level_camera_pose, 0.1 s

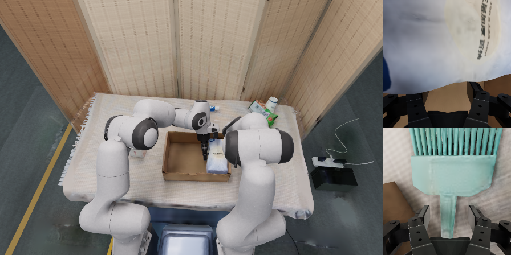R 289 1229 663, -18 98 11, 84 21 -49, 51. L 93 1193 632, 10 86 -50, -1 -50 -86, 51. Camera 1255, 1 82 57, 100 -1 0
R572807416482598511584521451051 L523798408510586450499450414051

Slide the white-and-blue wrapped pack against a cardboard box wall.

R572808415482598510585521451051
